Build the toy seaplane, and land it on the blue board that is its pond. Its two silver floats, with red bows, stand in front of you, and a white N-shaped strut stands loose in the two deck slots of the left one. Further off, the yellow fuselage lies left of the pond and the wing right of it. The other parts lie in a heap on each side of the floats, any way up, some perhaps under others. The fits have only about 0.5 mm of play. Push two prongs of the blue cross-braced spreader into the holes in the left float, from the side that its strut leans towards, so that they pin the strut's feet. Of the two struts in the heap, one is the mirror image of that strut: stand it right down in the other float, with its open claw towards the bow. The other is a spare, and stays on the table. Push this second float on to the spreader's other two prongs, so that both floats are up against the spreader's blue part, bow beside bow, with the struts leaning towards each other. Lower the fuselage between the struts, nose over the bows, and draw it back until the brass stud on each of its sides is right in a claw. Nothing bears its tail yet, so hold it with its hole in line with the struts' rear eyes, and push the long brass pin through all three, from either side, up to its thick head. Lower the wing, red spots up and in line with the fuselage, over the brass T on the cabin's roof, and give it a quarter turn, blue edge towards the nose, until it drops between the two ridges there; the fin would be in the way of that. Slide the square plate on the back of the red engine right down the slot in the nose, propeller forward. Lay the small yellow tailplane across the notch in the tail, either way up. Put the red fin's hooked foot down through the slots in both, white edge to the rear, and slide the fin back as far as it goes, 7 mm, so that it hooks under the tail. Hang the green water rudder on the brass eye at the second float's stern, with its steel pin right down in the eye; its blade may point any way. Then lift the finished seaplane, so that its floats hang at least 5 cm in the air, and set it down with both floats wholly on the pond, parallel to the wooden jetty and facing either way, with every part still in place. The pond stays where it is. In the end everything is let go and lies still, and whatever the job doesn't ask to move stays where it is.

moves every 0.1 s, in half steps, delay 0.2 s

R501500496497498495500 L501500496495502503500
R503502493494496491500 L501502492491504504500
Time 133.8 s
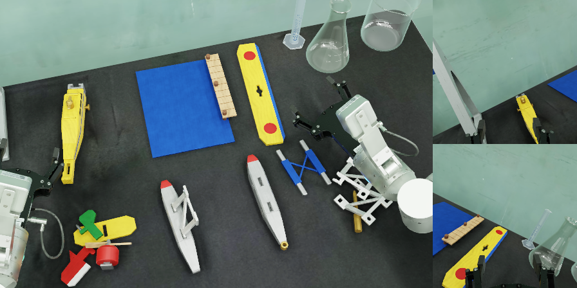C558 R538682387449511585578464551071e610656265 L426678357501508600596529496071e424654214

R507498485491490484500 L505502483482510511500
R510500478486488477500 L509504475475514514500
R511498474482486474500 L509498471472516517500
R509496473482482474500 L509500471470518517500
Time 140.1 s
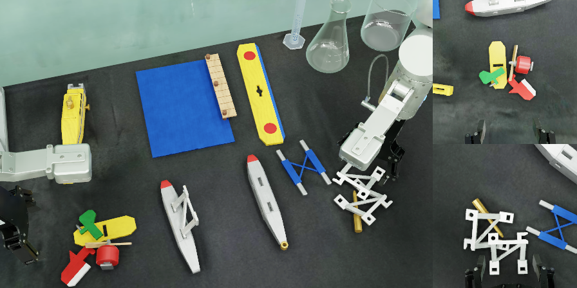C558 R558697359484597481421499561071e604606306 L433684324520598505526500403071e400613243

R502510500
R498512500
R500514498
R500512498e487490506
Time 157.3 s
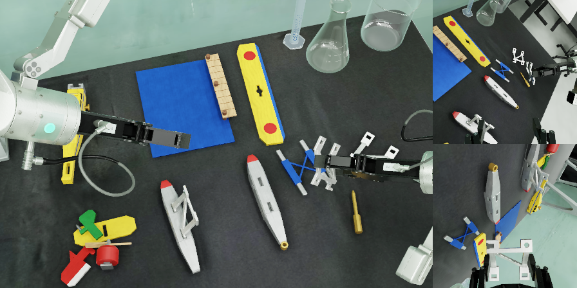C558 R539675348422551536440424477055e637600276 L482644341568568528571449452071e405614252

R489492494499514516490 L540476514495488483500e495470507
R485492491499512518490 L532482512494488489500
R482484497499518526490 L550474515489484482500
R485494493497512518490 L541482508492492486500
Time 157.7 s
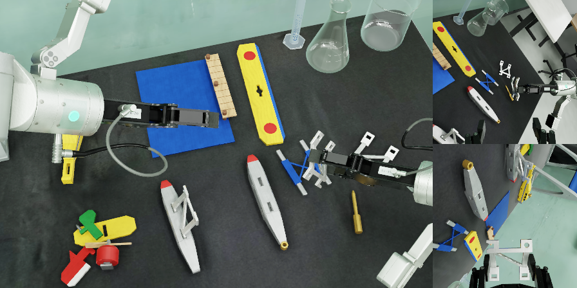C558 R536671348420539545450415483055e638601275 L492638344574560531567436462071e406613254

R483494491497512518490 L526494503495496493500
R480482498499518526490 L521492506495494493500e501490506
R473482491499520528490 L516496503499498496500e499488504
R473484491499520528490 L504500499
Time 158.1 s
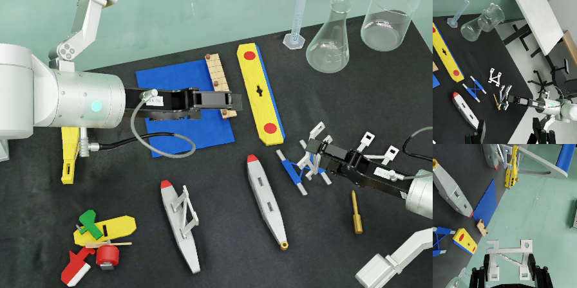C558 R533667349421525555463408489055e637603276 L499634345577554533563428470071e407612256

R469482490498518530490
R471482492498518530490
R471480492498520530490e477542524
R471482492498520530490e474548521
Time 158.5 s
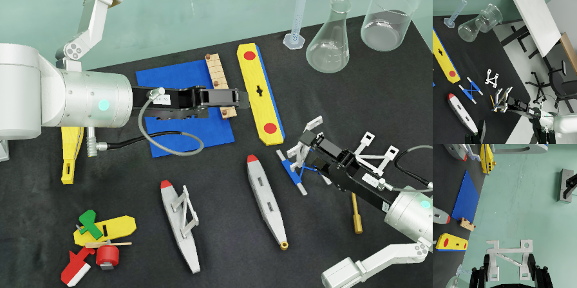C558 R529662349427508568482402493055e634607281 L501634346578553533562428470071e408611257

R471482492498520532490
R471482492498520530490
R469480492500518531490
R469480492500518533490
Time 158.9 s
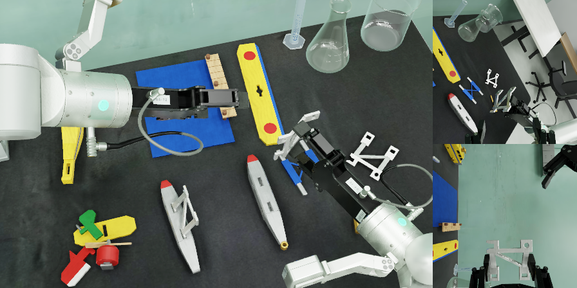C558 R525657349439493579503400493055e628616286 L501634346578553533562428470071e407611257

R472482497498520530490 Le496488499
R472482497498520530490 Le496488499
R474480497500522531490
R474480497500522531490e444594473
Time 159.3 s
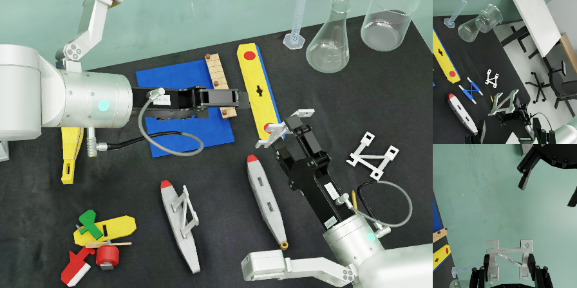C558 R520652349452481586522403491055e620626289 L501634346578553533562428470071e407610257

R472480497500522533490e440596462
R480486498498524532490
R478486498500522531490
R480484500501518527490e430568458
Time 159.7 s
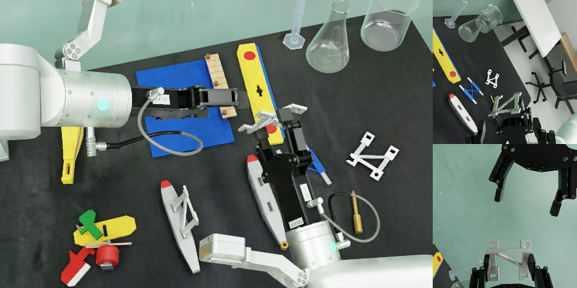C558 R515646349475470592543411483055e608644285 L500634346578553534563428470071e407610257

R484492499498514520490e447556456
R492498500497512516490
R490494500499510514490
R490490500501512514490e452534464
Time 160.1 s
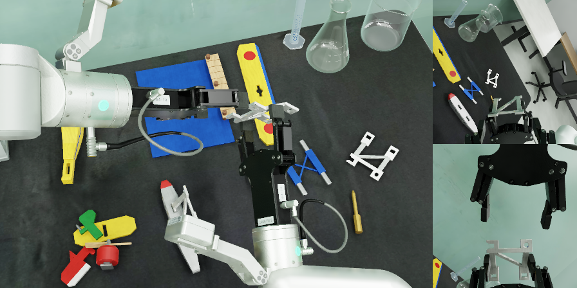C558 R512643349491467594555420477055e595656278 L501634346578553533562428470071e407609257

R488492500501512514490e449536458
R494504499496506509490
R494502499499504508490
R494494499500508508490
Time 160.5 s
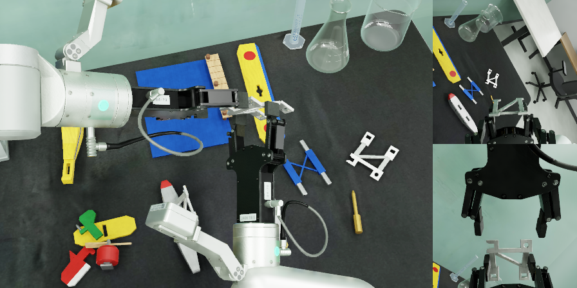C558 R510640349501465594560425472055e586662273 L501634346578553533562428470071e407609257

R494496499499506506490e471516470
Re486512475
R504508501
hold
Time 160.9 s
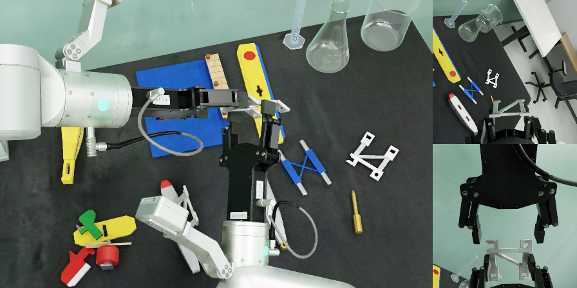C558 R509639349505465594562428470055e582664270 L501634346578553533562428470071e407609257

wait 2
L506502503
L509504506
L509504506
L509506508498498502500
L511508508
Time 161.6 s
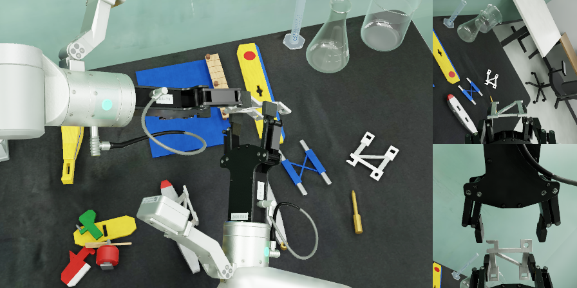C558 R509640349506466594562428470055e582664269 L502634346578553533562428470071e408610258

L513508507
L507506505
L505508505
L509510506
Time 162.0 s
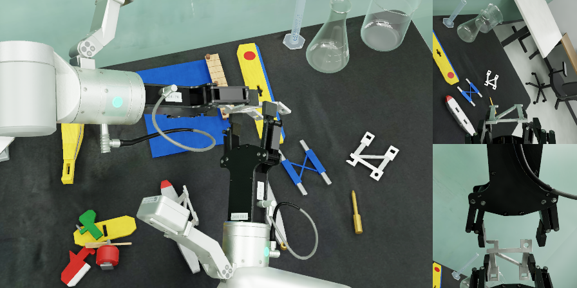C558 R509640349506466594562428470055e582664269 L504635347577554533563428471071e409610259

L509510504
L509510504
L507510505
L506508503
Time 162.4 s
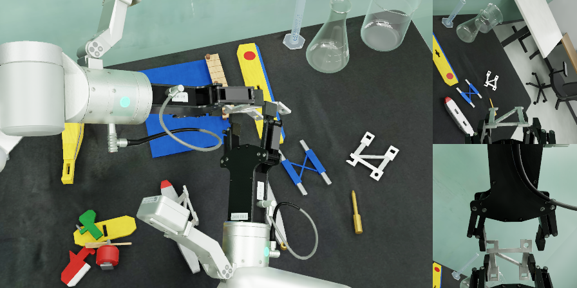C558 R509640349506466594562428470055e582664269 L505636348577554534563428471071e410610260

L502504502
L500502500500500500460
L500502500500500500460
L502502500500500500460
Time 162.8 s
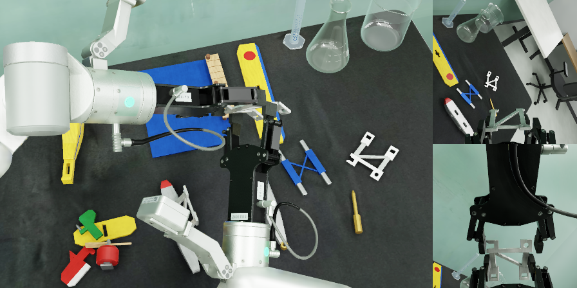C558 R509640349506466594562428470055e582664269 L506637349577554534563428471067e411611261

L502502498500500500460
L500502500500500500460
hold
L502500500
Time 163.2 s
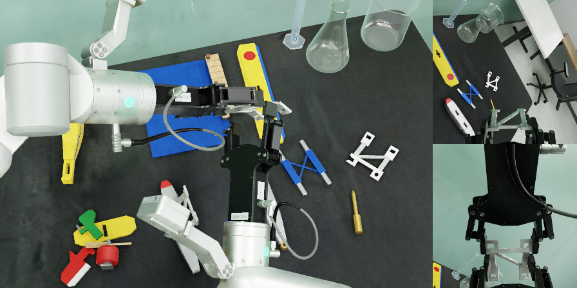C558 R509640349506466594562428470055e582664269 L506637349577554534563428471063e411611261

hold
hold
R498500500500500500514
R498500500500500500512
R500500500500500500510
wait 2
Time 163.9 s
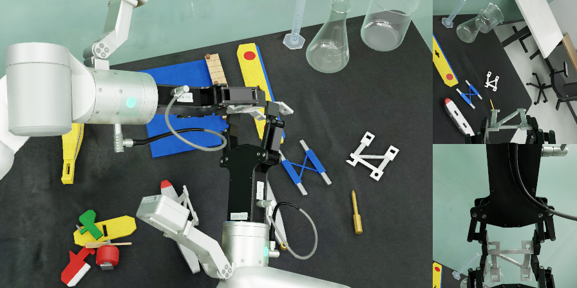C558 R509640349506466594563428470065e582664269 L506637349577554534563428471063e411611261

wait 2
R500502492
R499506484
R498514469500498500500
R498520459498496500500e504518446
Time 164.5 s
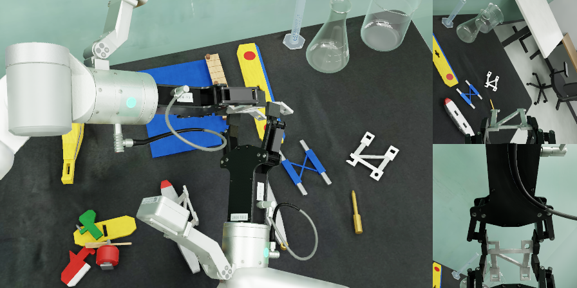C558 R509640348506466594562428470066e582665268 L506637349577554534563428471063e411611261

R500528465490488498500e525516444
R510538479480484498500
R518532493480478498500
R518534499478474496500
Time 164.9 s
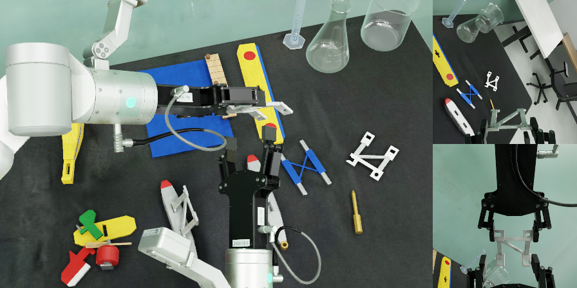C558 R509644342500470595563426477066e585666261 L506637349577554534563428471063e411611261

R520532502476472496500e582474495
R518530503476472496500e580470497
R523526506478474496500
R523526508478474496500
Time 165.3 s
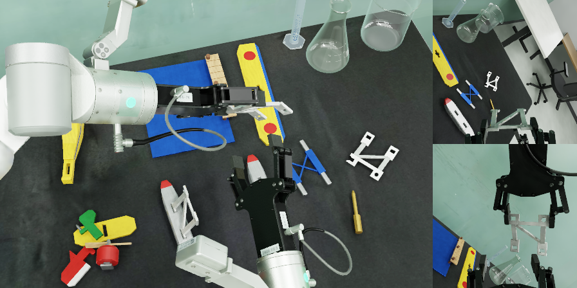C558 R511652342480487597564423503066e601662261 L506637349577554534563428471063e411611261

R523524508477476494500
R522522510477476494500
R522516510478474496500
R524516513479476494500
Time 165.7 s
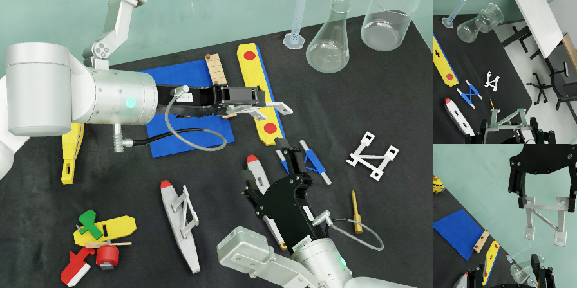C558 R514659343461506592558424529066e616653263 L506637349577554534563428471063e411611261

R526514513479476494500
R524512513477476494500
R526512513477476494500 L500508498503504505490
R526510515479476494500 L502516498507506507490
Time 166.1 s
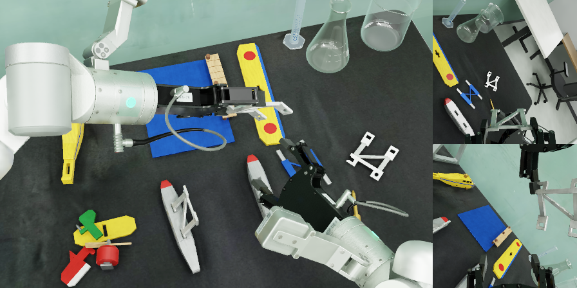C558 R517665344445524580548430554066e628640265 L506637349577554534563428471063e411611261

R529512518477478492500 L507532497512514514490
R529512518477478492500 L511546496515520519490
R527508517479478494500 L515552495516522521490
R527510517477480492500 L515552495516524523490
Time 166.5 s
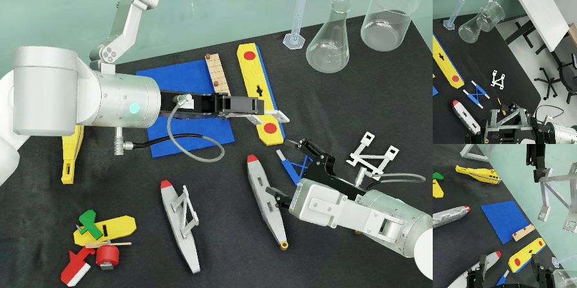C558 R521669344432540562533441574066e634628268 L506642349575558533567436462063e412611262

R528508515477480492500 L515552495516526523490
R525504517477478494500 L513550496516526521490
R527508517475478493500 L511552496516526521490e514474521
R523506517477480494500 L511554496516526523490e518470524
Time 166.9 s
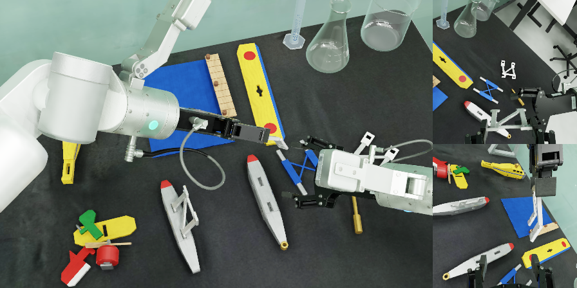C558 R526672345426554540515455588066e635623270 L508653348569566528568454443063e415611266

R520504514477480494500 L509552498516526523490
R519506510475480493500 L513552496514528521490
R520508512475478493500 L511552496514528523490
R518508512475478493500 L511552496512528523490
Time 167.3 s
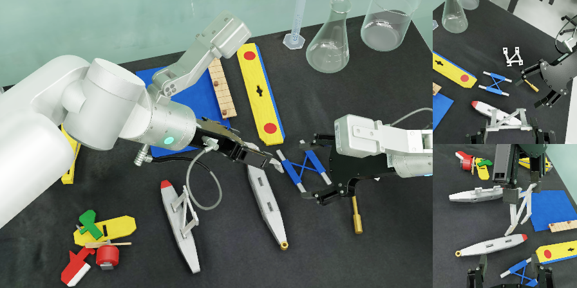C558 R530675345425563519500470595066e633624275 L510662348564573524562470428063e418607270

R516508513477480494500 L513550496512530521490
R510506512481484494500 L511546498511526518490
R506504509487490495500 L507532497506518511490
R503500507492494499500 L504526499504514509490
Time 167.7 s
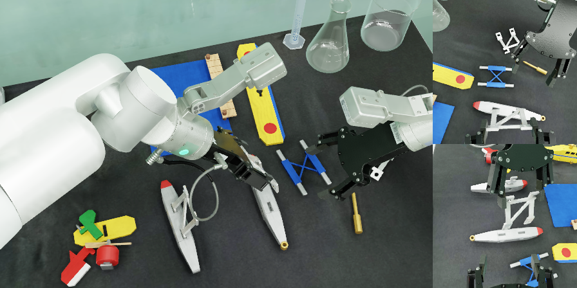C558 R535677346428569492481492598066e625626284 L512674347556581519547488413063e424604275

R501500504496496499500e493480517 L504524501506514509490
R500502502496496499500e497476516 L507520497504514509490
R506502503 L504516499503512507490
R506500503498498498500 L502514500503510507490
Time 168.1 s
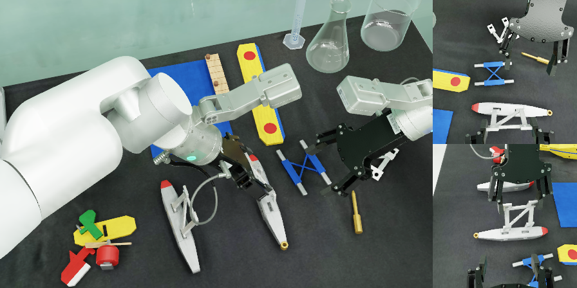C558 R536678347429569484476498597066e621626289 L513680347552584517538495408063e428603278

L500510500501506504490
L504510499502506502490
Re500480508 L504512499503508505490
Re502476509 L505514497503508505490
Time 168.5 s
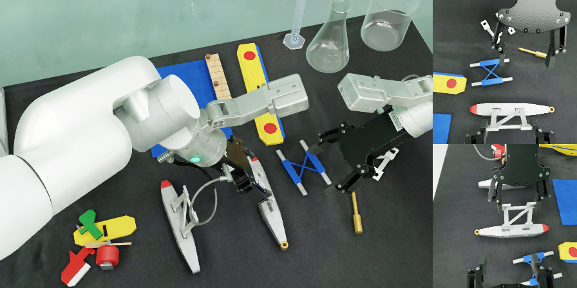C558 R537678347430570483475499597066e621624290 L514682347550585515533498406063e431602279

R506502501 L502508498
R500500502
R500500500
hold
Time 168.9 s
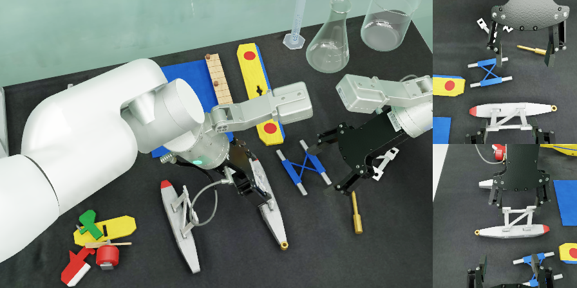C558 R537678347431570483475499597066e621621291 L514684347549586515529500404063e432602280

hold
hold
hold
hold
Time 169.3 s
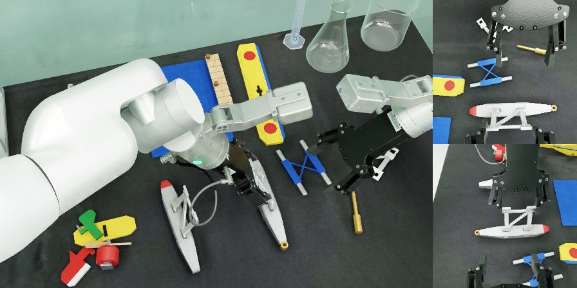C558 R537678347431570483475499597066e621621291 L514684347549586515529500404063e432602280

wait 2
L500502500
L500506500
L500508498
L500508498
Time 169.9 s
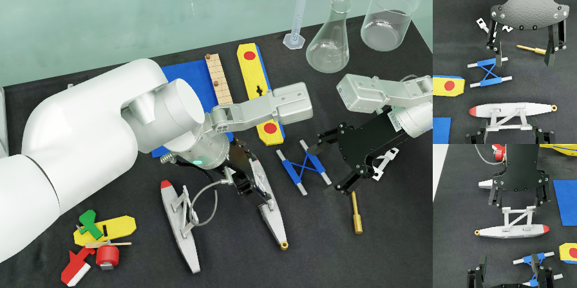C558 R537678347431570483475499597066e621621291 L514684347549586515529500404063e432602280

L500508500
L500508502
L500512500
L500512500
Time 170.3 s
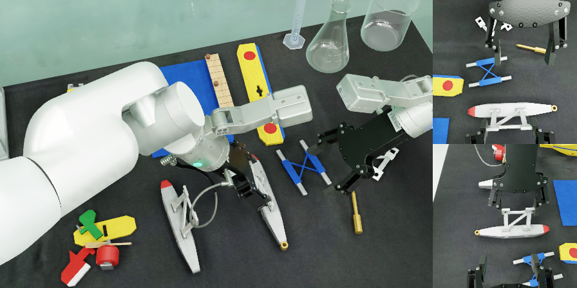C558 R537678347431570483475499597066e621621291 L514686346549586515529500404063e432603280

L500512500
L500512500
L500514500
L500512500
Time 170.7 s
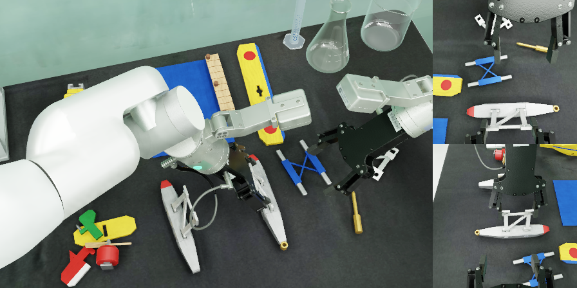C558 R537678347431570483475499597066e621621291 L514688346549586515529500404063e433604280

L500510500
L500506500
hold
hold
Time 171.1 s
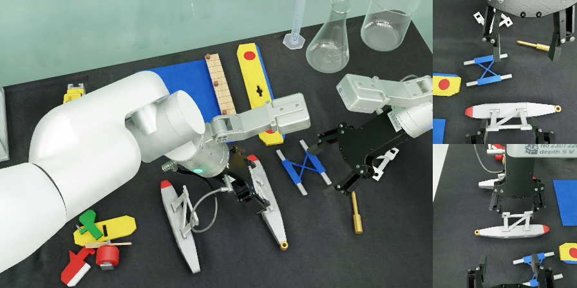C558 R537678347431570483475499597066e621621291 L514690346549586515529500404063e433605280

hold
L500502500500498500514
L498502500500498500509
L498502500500500500508
hold
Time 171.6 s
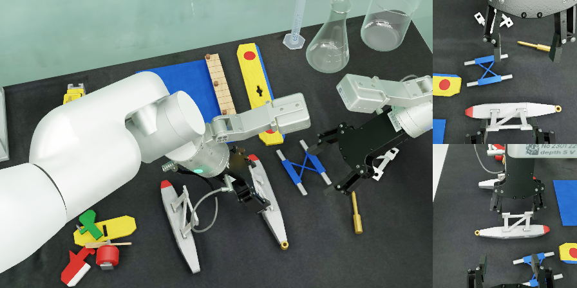C558 R537678347431570483475499597066e621621291 L514690346549586515529500404066e433605280

hold
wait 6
R500502502502496498500 L496492499
R500504502507492497500 L492486499
R497508506515484495500 L481472494
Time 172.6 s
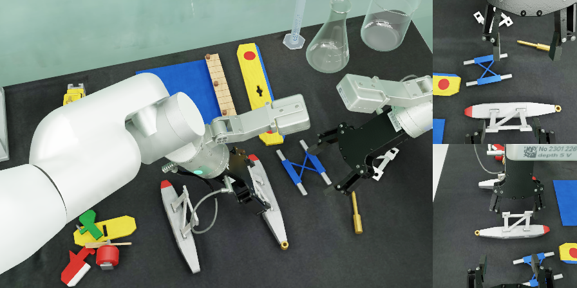C558 R537678347431570483474499597066e621621291 L514690346549586515529500404070e432605279

R497512507524476492500 L469462490500500498500
R497512507524474492500e490480519 L452460485501498494494
R497510506520476492500e490476519 L441468481504498491494
R501508506516482491500 L450478483504498491500
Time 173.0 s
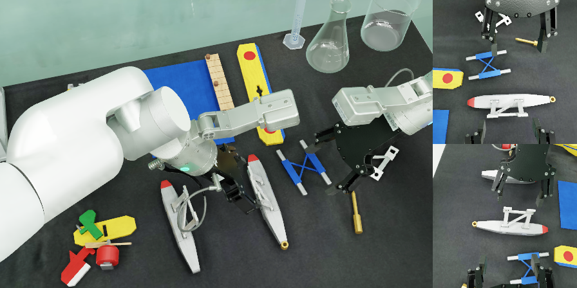C558 R537680348436575483462488592066e620620293 L509685344549586515529500404069e427602277

R499506508516484493500 L446486482504498491500
R497508506516482493500 L441490479504498489500
R495508505515480495500 L433496479502496488500
R495508505516478493500e489480516 L435510476502496488500
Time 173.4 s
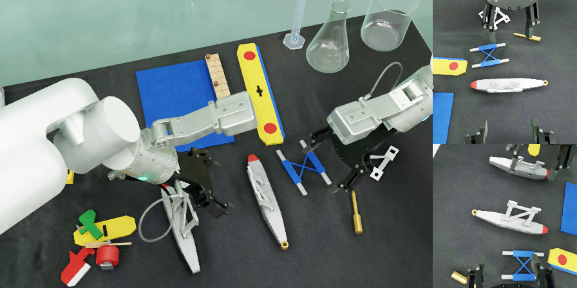C558 R537682350442580485450480584066e618617295 L498681341555581518530500405065e416601269

R499510506516478493500e489474516 L435524476505496487500
R500508508516480493500 L439528476502498488500e465530449
R500508508516480491500 L449544480502496488500e477536459
R497508506516478491500 L457552488505494487500
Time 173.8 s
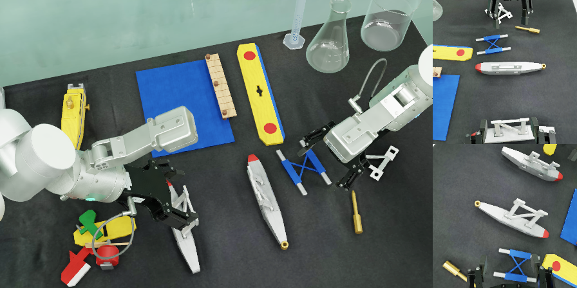C558 R537684351448584486437474573066e616614298 L485682337562575521532501405065e407603259

R495508505514478492500 L460558484502496488500
R497510506514476492500 L471564491502496488500
R499512508516474491500e481478517 L485570495502496488500
R497508506512480492500e485474515 L493558495499498494500
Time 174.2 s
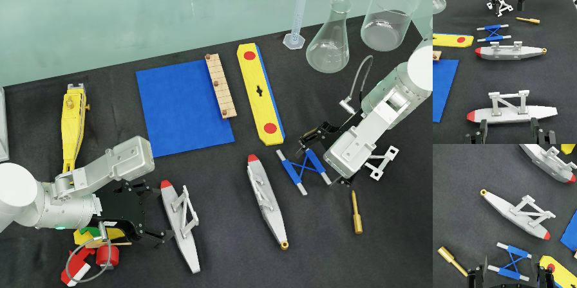C558 R537686352455589488425470560066e614613299 L477692334568568525534501406065e404609253

R500508508512476490500 L500538498499498496500
R500510512516470489500 L506524503
R498512510517468487500 L504516501
R498512510515466486500 L502504500
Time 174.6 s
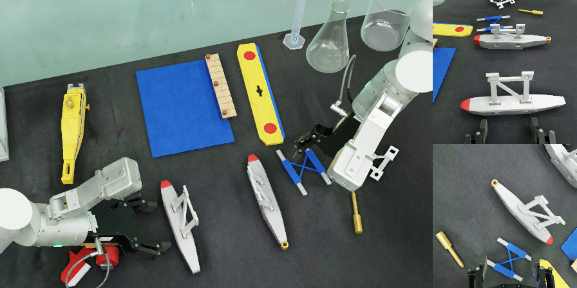C558 R537687353461592489416470545066e611610302 L475701334571565526535500406065e406615253

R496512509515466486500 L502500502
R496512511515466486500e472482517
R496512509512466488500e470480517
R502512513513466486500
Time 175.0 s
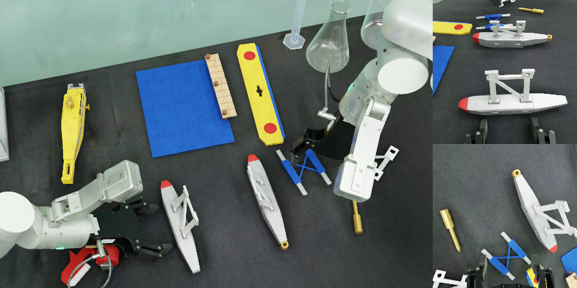C558 R537690355473596492405475521066e607609305 L476702334571565526535499406065e406616253

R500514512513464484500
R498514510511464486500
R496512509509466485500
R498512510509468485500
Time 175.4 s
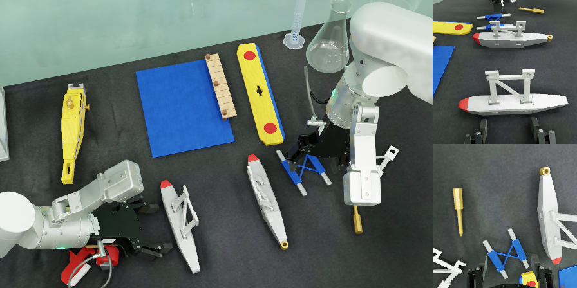C558 R537693358485599496402484491066e601607308 L476703334571565527535499406065e407616253

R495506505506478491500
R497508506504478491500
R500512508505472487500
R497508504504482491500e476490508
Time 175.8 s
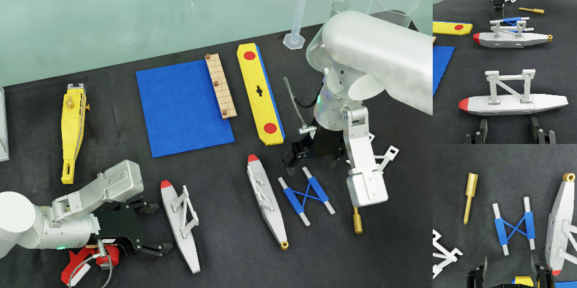C558 R537695359493600499405493471066e596607309 L476703334571565527535500406065e407616253

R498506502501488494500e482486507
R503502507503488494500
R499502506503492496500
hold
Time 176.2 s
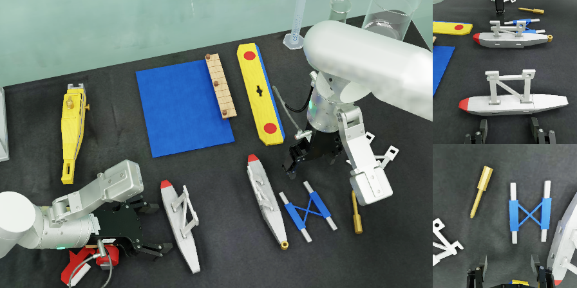C558 R537697360499600500409499459066e592606311 L476703334571565527535500406065e407616253

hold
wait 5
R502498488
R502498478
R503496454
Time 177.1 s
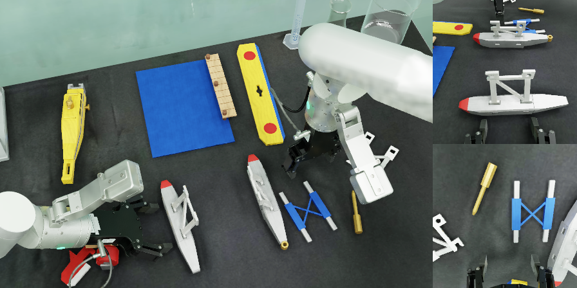C558 R537697360500600501410500456066e592606311 L476703334571565527535500406065e407616253

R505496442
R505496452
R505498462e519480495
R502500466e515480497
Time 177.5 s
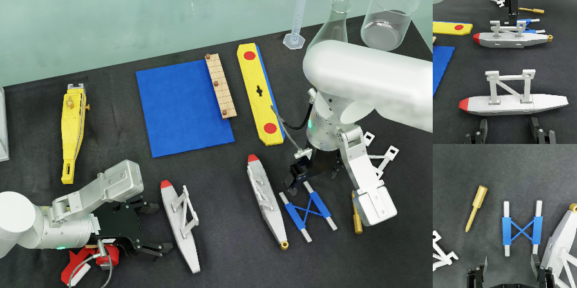C558 R537697352500600501410500456066e597604309 L476703334571565527535500406065e407616253

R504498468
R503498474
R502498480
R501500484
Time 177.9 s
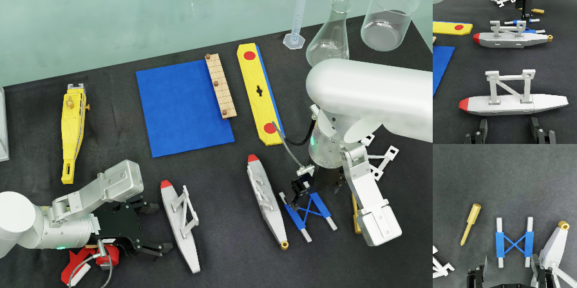C558 R537697345500600501410500456066e600602309 L476703334571565527535500406065e407616253

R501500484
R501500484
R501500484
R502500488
